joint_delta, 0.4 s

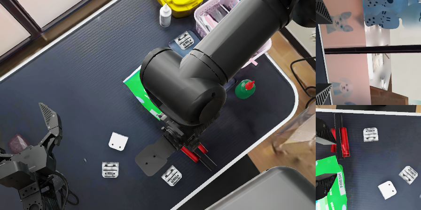R joints -88 -27 96 -127 -106 82 -23, 242 -53 119, 0 1 -100, 98 17 0, 60. L joints 22 11 8 -134 10 31 -7, 484 241 184, 96 -12 -25, -13 -99 -2, 108. Camera 196 35 960, 15 -10 -98, -54 -84 0

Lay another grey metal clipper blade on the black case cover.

R478600597521411399388501
